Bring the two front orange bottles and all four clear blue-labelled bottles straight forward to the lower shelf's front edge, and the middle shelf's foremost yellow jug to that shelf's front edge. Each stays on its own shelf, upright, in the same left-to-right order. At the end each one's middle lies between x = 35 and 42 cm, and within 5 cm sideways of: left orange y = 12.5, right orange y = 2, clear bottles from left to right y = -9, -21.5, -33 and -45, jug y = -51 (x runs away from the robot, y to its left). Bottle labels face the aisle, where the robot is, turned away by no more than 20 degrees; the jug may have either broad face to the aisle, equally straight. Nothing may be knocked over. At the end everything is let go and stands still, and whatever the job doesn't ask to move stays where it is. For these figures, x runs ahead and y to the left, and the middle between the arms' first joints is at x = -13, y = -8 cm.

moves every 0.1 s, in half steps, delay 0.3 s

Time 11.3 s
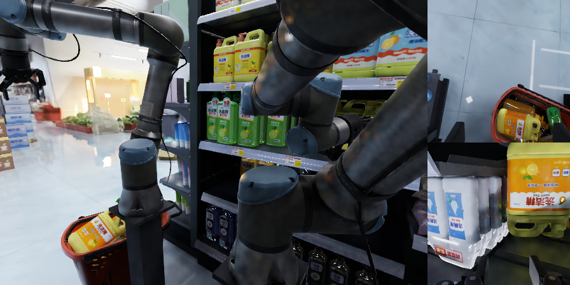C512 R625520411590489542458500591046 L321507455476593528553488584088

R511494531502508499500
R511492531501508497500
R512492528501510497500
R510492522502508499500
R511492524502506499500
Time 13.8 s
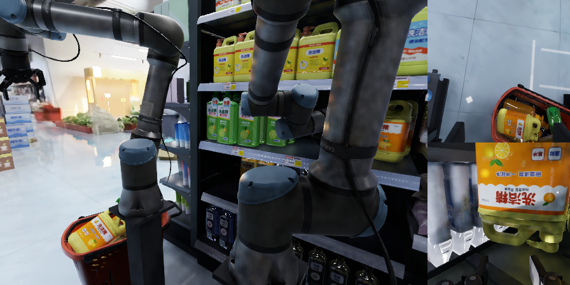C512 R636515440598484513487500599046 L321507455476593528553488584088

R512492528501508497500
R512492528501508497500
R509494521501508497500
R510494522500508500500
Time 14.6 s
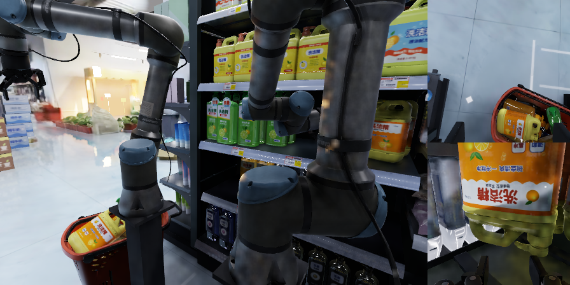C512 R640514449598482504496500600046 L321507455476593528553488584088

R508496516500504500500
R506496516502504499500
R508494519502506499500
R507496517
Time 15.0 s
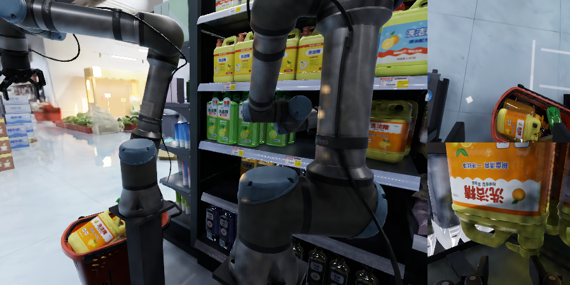C512 R641513452598481501499500600046 L321507455476593528553488584088

R507494514500504500500
R506496513499504498500
R507496510
R505498511502504499500
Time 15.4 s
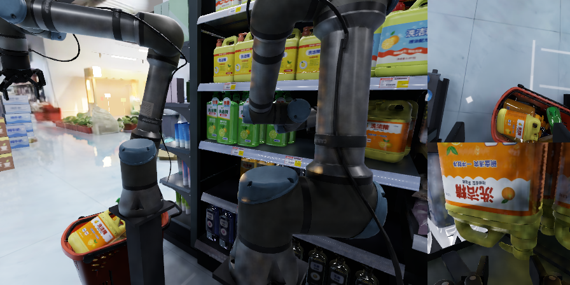C512 R642512455598481498502500600046 L321507455476593528553488584088

R504496509
R504498509500504500500
R503496508
R504496507
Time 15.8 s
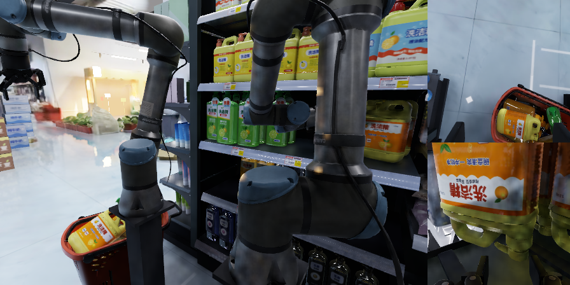C512 R643512457598480496505500600046 L321507455476593528553488584088

R504496507502502499500
R504496507
R503498505
R503496505500502500500
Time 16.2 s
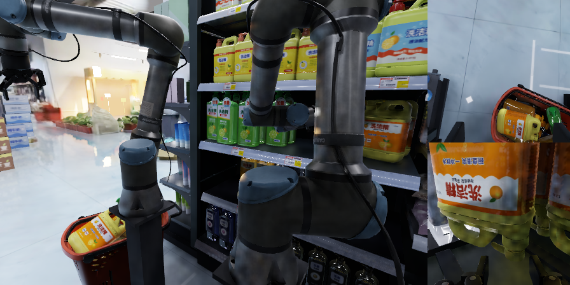C512 R644512458598480495506501600046 L321507455476593528553488584088

R503496505
R502496506
R503498505502502499500
R503498505
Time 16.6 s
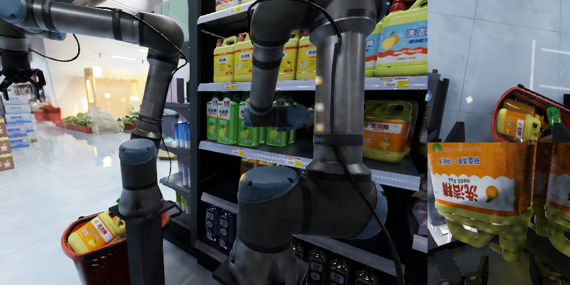C512 R644512460598480493507501600046 L321507455476593528553488584088

R503498505
R503496505500502500500
R503496505
R503496505
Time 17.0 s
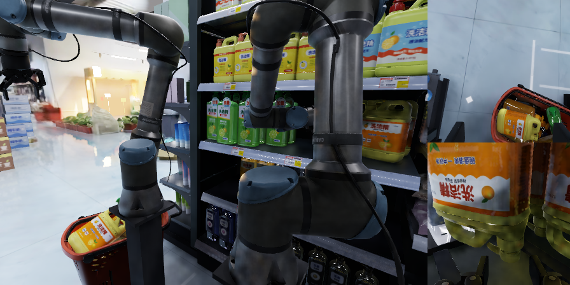C512 R645512460598480492508500600046 L321507455476593528553488584088

R502498503
hold
hold
hold
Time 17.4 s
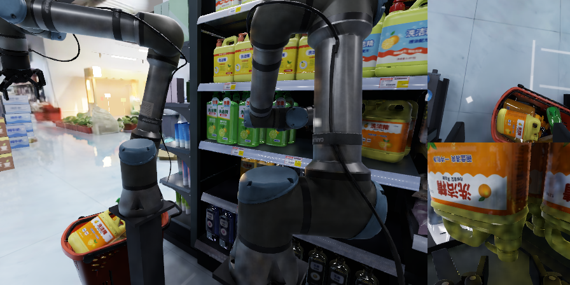C512 R645511461598480492508501600046 L321507455476593528553488584088

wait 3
R510498501
R519498499
R525496498
R522494497
R521494498
R513496498
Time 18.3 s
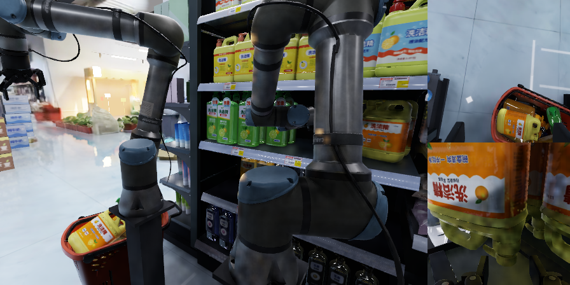C512 R648512461598480492509501600046 L321507455476593528553488584088

R513496498
R513498498
R515496497
R513498498
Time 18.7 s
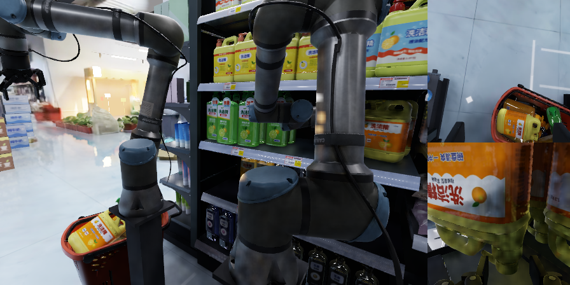C512 R651511461598480492509501600046 L321507455476593528553488584088

R512498499
R510498501
R509498499
R509498499
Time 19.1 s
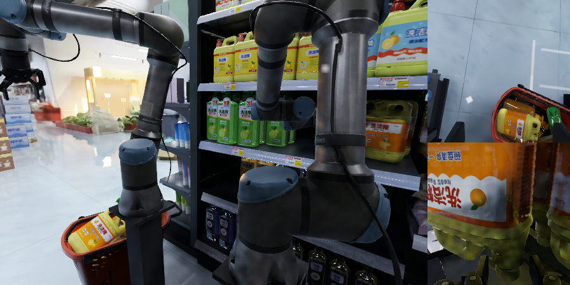C512 R654511461598480492509500600046 L321507455476593528553488584088

R509498499501502497500
R507498500
R506500501
R504500499
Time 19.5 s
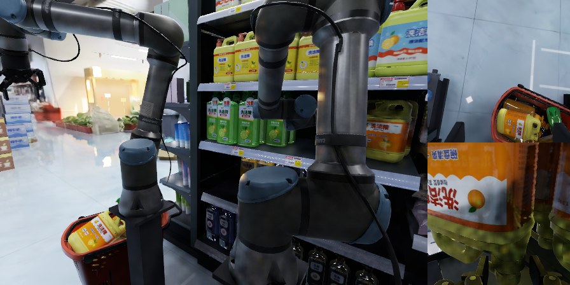C512 R655511461598480491509500600046 L321507455476593528553488584088

R504500499
hold
R502500499500500500460
R502500499498500501460
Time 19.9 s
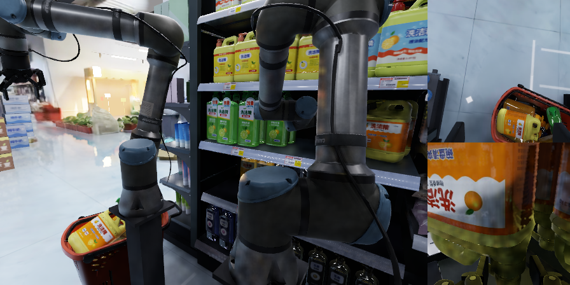C512 R656511461597479491509500600046 L321507455476593528553488584088

R502500499498500501460
R500500500500500500464
R500500500500500500464
R500500500500500500464
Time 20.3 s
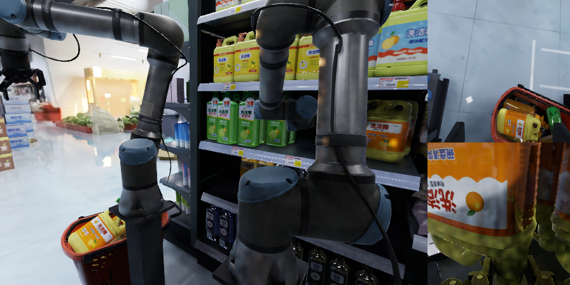C512 R656511461597479491509500600036 L321507455476593528553488584088

hold
hold
hold
hold
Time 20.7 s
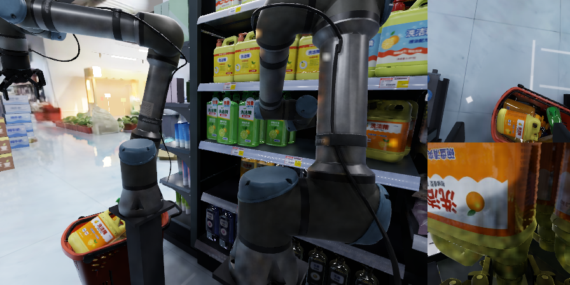C512 R656511461597479491509500600036 L321507455476593528553488584088

R500492500
R500484500
R500486500
R498488501
R498494501
R498494501
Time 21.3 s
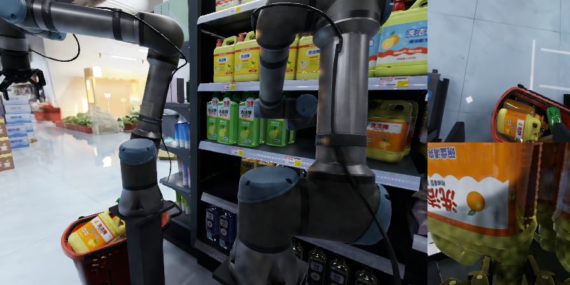C512 R656510460597480491510501600036 L321507455476593528553488584088

R498494501
R498494501
R499494503
R499496503
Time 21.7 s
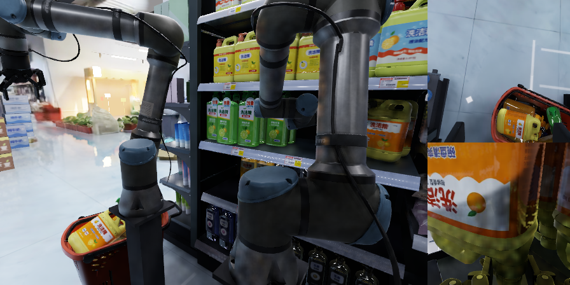C512 R656510460597480491510501600036 L321507455476593528553488584088

hold
hold
hold
hold
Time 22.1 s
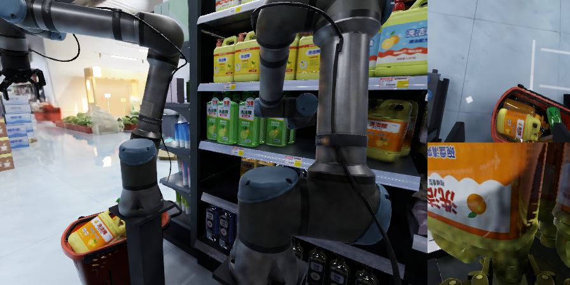C512 R656509460597479491510500600036 L321507455476593528553488584088

R493500490500496500490
R487500480500492500490
R481500472500490500490
R482502473500490500490
R488502482
R488502482500494500490
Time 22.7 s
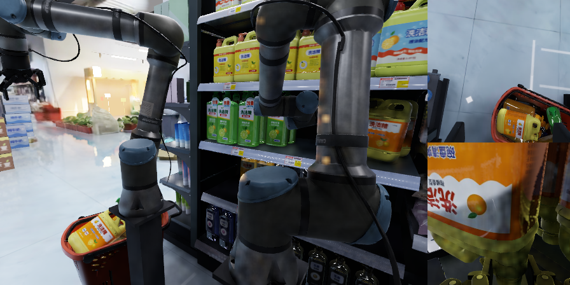C512 R654509458598479495506500600036 L321507455476593528553488584088

R484502479500492500490
R481502472500490500490
R481502472500490500490
R482502473498490501490
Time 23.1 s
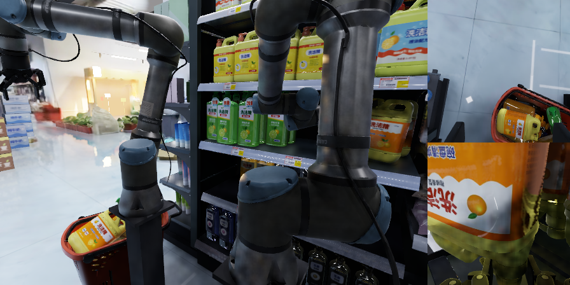C512 R652509454598479499501500600036 L321507455476593528553488584088

R481502475498490501490
R481502475500490500490
R481504472500492500490
R481504472500490500490
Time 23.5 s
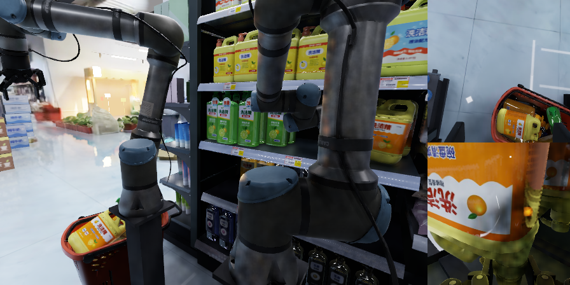C512 R648508450598479506494500600036 L321507455476593528553488584088

R481504472498490501490
R482502473500490500490
R488502482
R488502482500496500490
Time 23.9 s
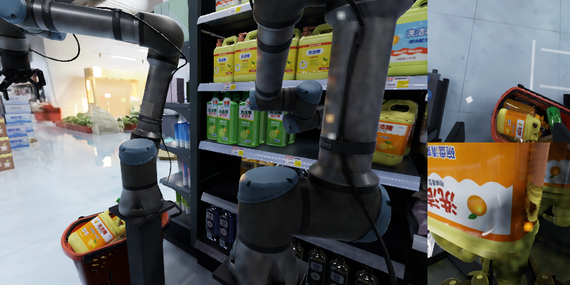C512 R644509444597479513487500599036 L321507455476593528553488584088

R488504482498494501490
R486504478500492500490
R488504482500494500490
R489504483500496500490
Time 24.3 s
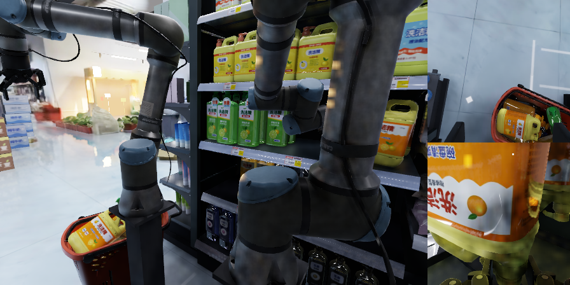C512 R642508441597479516484500599036 L321507455476593528553488584088

R490504485498496501490
R491504487498496501490
R491504487500496500490
R494504487500496500490
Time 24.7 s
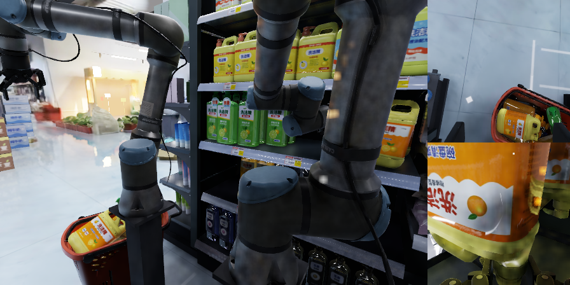C512 R640508438596479519480500598036 L321507455476593528553488584088

R494502487
R495504489498498501490
R493504490
R494504492500498500490
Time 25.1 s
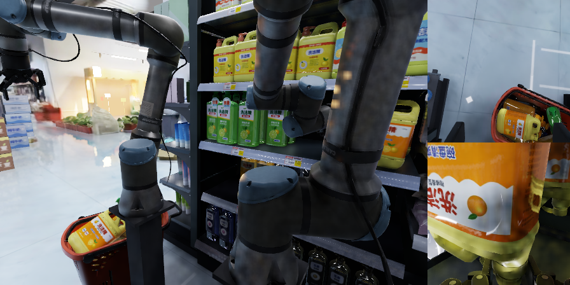C512 R638508436595479522477500597036 L321507455476593528553488584088

R497504495
R498504494
R500506493498498501490
R500508493
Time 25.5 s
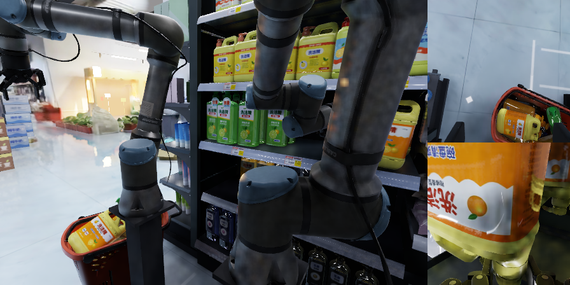C512 R637508435595479523476500597036 L321507455476593528553488584088

R498508494
R498510494
R499512491
R500512493
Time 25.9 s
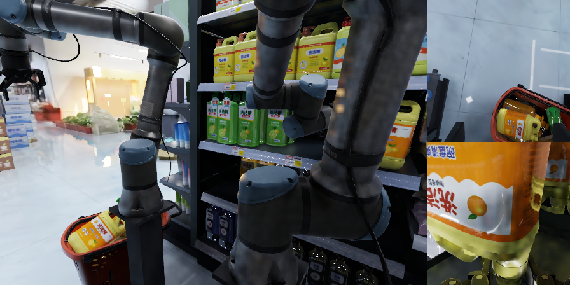C512 R637508435595479525475500597036 L321507455476593528553488584088

R499512491498500501490
R499514491
R499514491
R501516490498500501490
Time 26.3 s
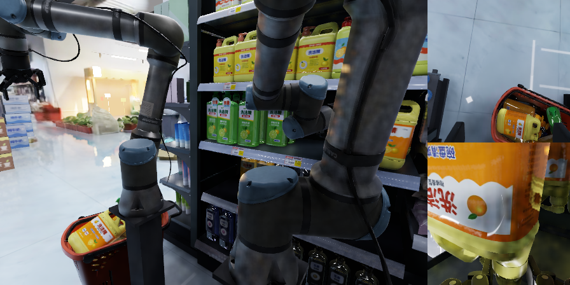C512 R636509434594478525474499597036 L321507455476593528553488584088

R501516490
R501516490
R503514491
R502514492
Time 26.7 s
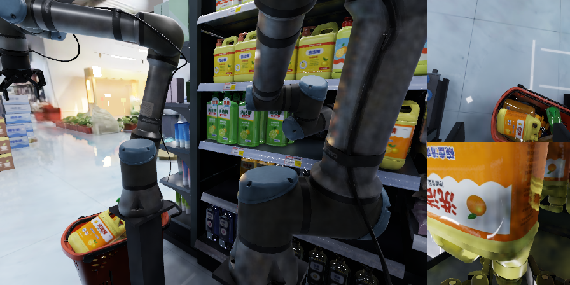C512 R636509434594478526473499596036 L321507455476593528553488584088

R503512493
R503512493
R504512492
R504512492
R504512492
R503512493
R503512493
R502506496498502501514
R502500499500500500510
R493508493500500500518
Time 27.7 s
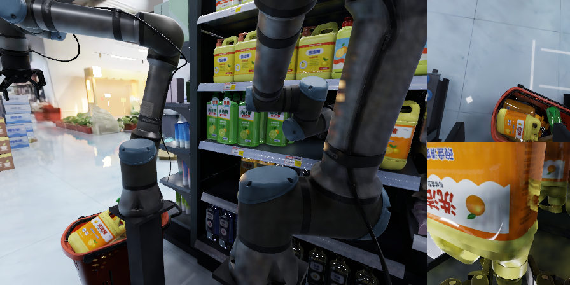C512 R636509434594478526473499596036 L321507455476593528553488584088

R485516488500498500514
R479528483498498501506
R481532482
R481532482497500502500
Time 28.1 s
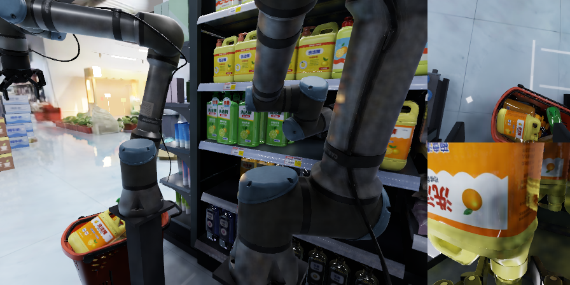C512 R634509434593477527471498596053 L321507455476593528553488584088

R487526484
R488524486497496502500
R487528484497494502500
R484532484498492504500
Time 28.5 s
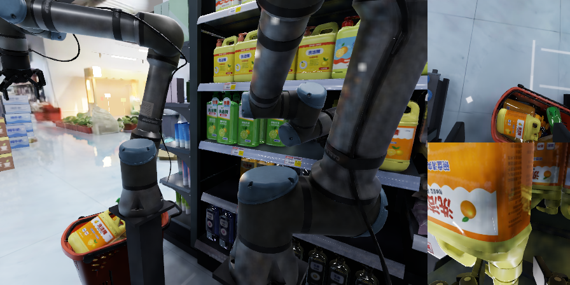C512 R631513431593478529470499595053 L321507455476593528553488584088

R484532484499494503500
R484534484498494504500
R500500500500500500500
R500500500
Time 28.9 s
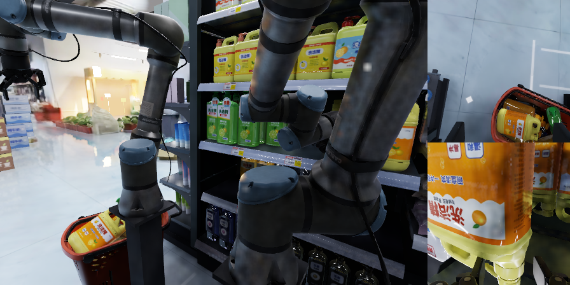C512 R628515430592478533466498594054 L321507455476593528553488584088

R509480506
R498512494
R502508496
R502508496
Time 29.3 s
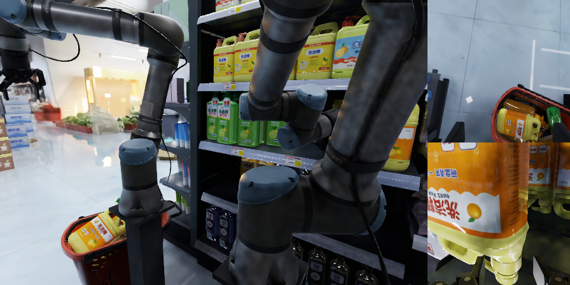C512 R628515430592478533466497594054 L321507455476593528553488584088

R502508496
R502506496
R502506496
hold
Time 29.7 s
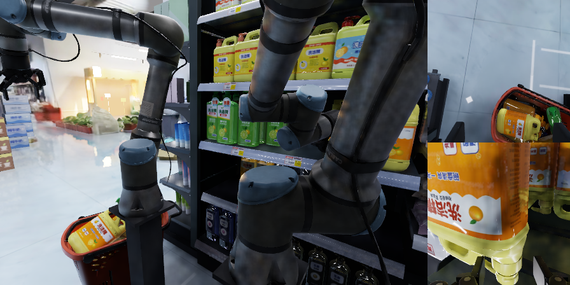C512 R628515430592478533466497594054 L321507455476593528553488584088

hold
hold
hold
R488504496500498500500
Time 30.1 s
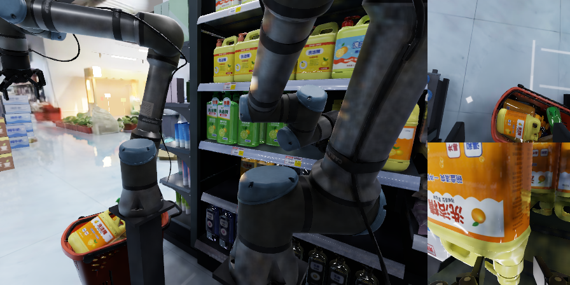C512 R628516430592478532466498594054 L321507455476593528553488584088

R478506493498496501500
R472506490
R477514491500494500500
R480520492500492500500
R482524491501490502500
R487516494499492503500
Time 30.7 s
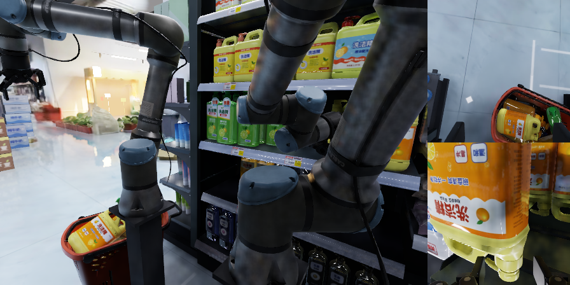C512 R624517428592479534465498593054 L321507455476593528553488584088

R491520497499492503500
R493524497498490501500
R492530496500488500500
R494530494500488500500
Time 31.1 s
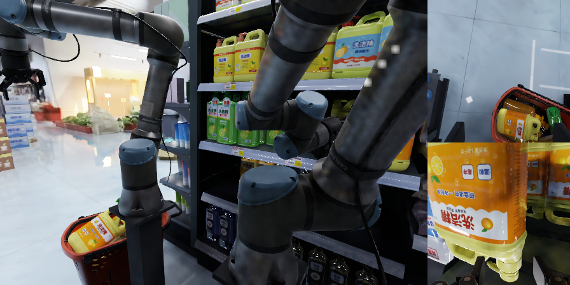C512 R622522426590481540459498591054 L321507455476593528553488584088

R496530493499488503500
R497520495498492501500
R497522495498492501500
R498524497500490500500
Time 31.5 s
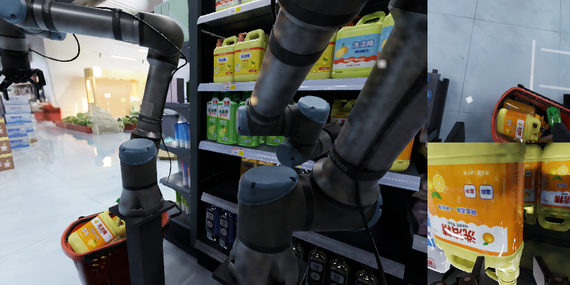C512 R621527425587481547452498588054 L321507455476593528553488584088

R499532496499488503500
R499532496499488503500
R499532496498488501500
R499532496498486501500
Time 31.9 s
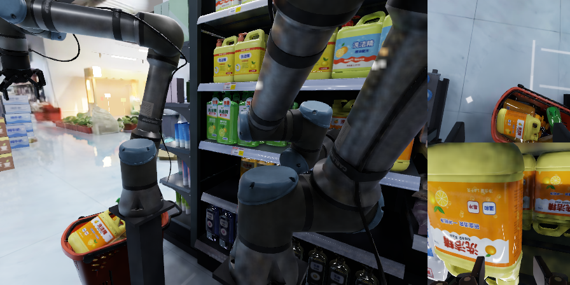C512 R620532424584482551448498585054 L321507455476593528553488584088

R499520498500490500500
R498520497499492503500
R498524497498492501500
R498532494498488501500
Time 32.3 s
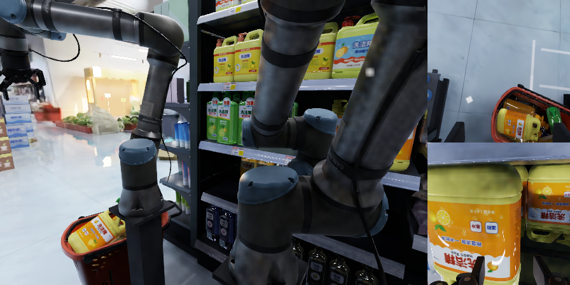C512 R620537423580484558441498581054 L321507455476593528553488584088

R499532496500486500500
R499528496501488502500
R499528496498490501500
R497528495498488501500
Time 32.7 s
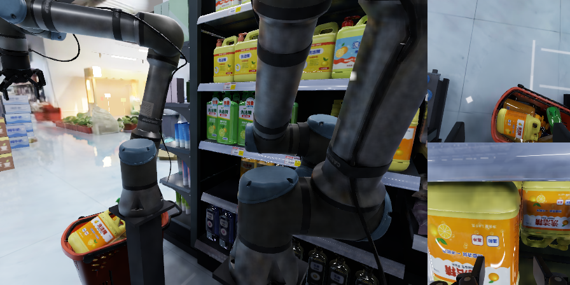C512 R620543422576484564435498576054 L321507455476593528553488584088

R496530493498488501500
R496530493498486501500
R497520495498492501500
R497520495498492501500
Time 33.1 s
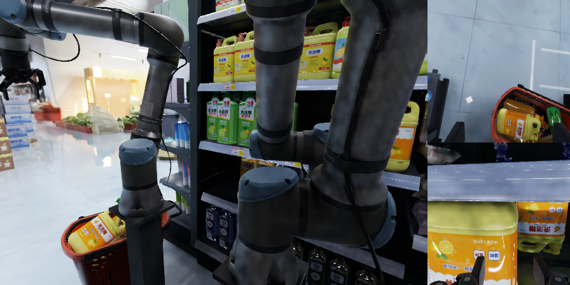C512 R620548421571486569431498572054 L321507455476593528553488584088

R494522494500490500500
R493530493498488501500
R493532493498488501500
R495520496498492501500
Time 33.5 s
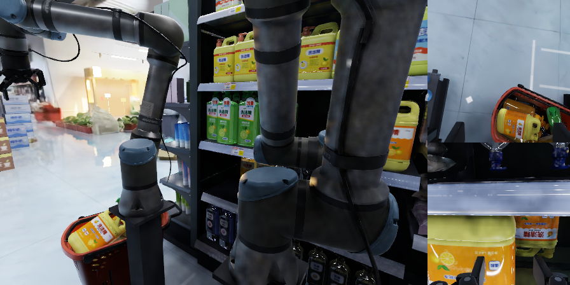C512 R619552420567487573426499568054 L321507455476593528553488584088

R494522494500492500500
R492522496500490500500
R492532496500490500500
R492530496498490501500
